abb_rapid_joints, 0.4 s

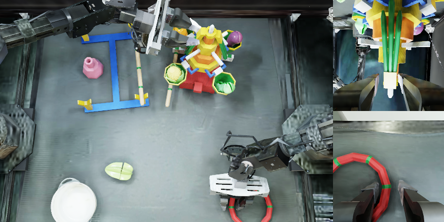R joints 16 4 48 53 37 67, -191 -205 21, -50 4 -86, 5 100 1, 29. L joints 36 20 2 -89 42 -77, 218 -94 244, -16 -95 -28, 99 -15 -4, 28. Camera -151 -21 908, 26 0 -97, 0 -100 0
T_ROB_R: MoveAbsJ [16.0,3.8,48.3,52.5,36.8,66.7], vmax, fine, tool0;
T_ROB_R: g_MoveTo 29.0;
T_ROB_L: MoveAbsJ [35.9,20.4,2.1,-89.4,41.6,-77.3], vmax, fine, tool0;
T_ROB_L: g_MoveTo 28.0;

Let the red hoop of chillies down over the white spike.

T_ROB_R: MoveAbsJ [16.2,4.2,48.9,52.7,36.8,66.8], vmax, fine, tool0;
T_ROB_R: g_MoveTo 28.5;
T_ROB_L: MoveAbsJ [38.1,17.2,4.7,-89.2,43.2,-76.4], vmax, fine, tool0;
T_ROB_L: g_MoveTo 27.9;
